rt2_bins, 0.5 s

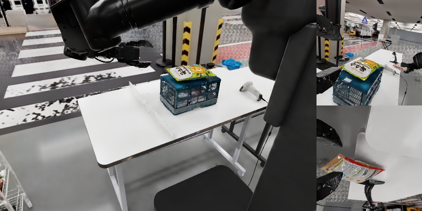R 164 -705 14, 25 -78 -58, 17 -55 82, 57. L 440 203 356, 25 -93 -27, -26 21 -94, 63. Camera -361 584 660, 74 -39 -55, -47 -88 1

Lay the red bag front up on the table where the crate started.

0 142 87 115 128 128 128 99 128 128 128 128 128 128 83
